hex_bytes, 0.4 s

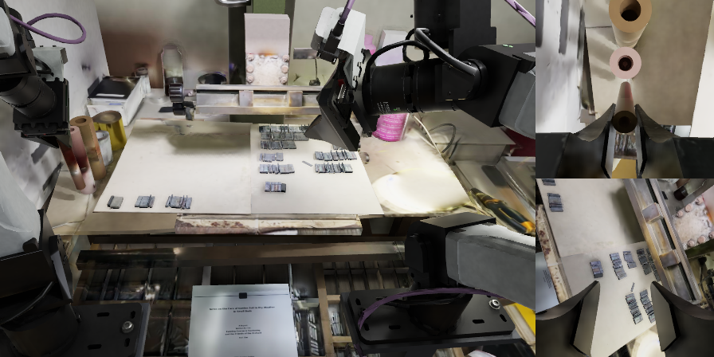R 83 252 476, -79 37 49, 28 -48 83, 56. L -355 384 582, -8 75 65, 99 -2 14, 19. Camera 544, 3 61 79, 100 -5 0

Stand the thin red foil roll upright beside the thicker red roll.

8027FB80680A7FD7F659D8077FC7FC800800800FFF
